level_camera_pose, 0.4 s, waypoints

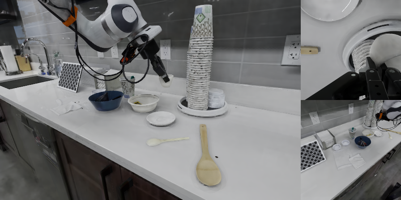R 57 166 697, 48 87 9, 6 -13 99, 7. Camera 339, -2 35 94, 100 5 0
R514542424548587509506487599007

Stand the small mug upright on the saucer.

R507566406551585512505484598000
